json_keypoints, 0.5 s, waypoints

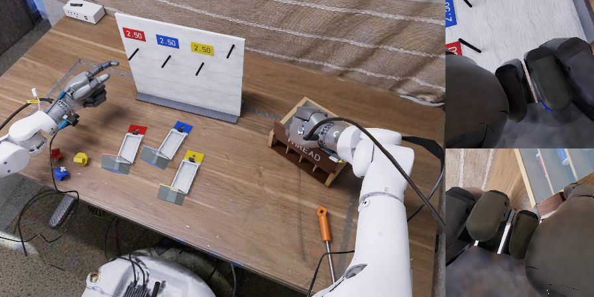R 664 -365 144, 55 -14 -83, -37 -93 -8, 34, tips -14 -146 236, -12 -185 236, 4 -138 136, 28 -137 128, 37 -151 114. L 664 208 173, 40 -90 16, 84 29 -47, 95, tips -67 117 222, -70 226 219, -24 140 125, -1 144 121, 16 150 113. Camera 84 -330 901, 52 18 -84, 33 -94 0
{"right": {"points": [598.2, -347.7, 243.1, 673.4, -339.8, 146.2, 653.8, -389.4, 141.8], "thumb": [-14.3, -145.7, 235.5], "index": [-12.4, -185.3, 235.9], "middle": [3.6, -138.4, 135.9], "ring": [28.3, -136.7, 127.7], "little": [36.5, -150.9, 113.9]}, "left": {"points": [615.7, 316.6, 153.6, 712.0, 225.0, 146.3, 615.7, 191.8, 199.8], "thumb": [-67.5, 117.3, 221.6], "index": [-70.0, 226.4, 219.2], "middle": [-24.3, 140.5, 124.6], "ring": [-0.7, 144.1, 121.2], "little": [16.1, 150.4, 113.2]}}

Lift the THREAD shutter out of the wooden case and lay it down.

{"right": {"points": [601.1, -351.6, 283.1, 679.7, -382.1, 197.0, 668.7, -398.7, 195.2], "index": [-12.3, -185.3, 235.9]}}
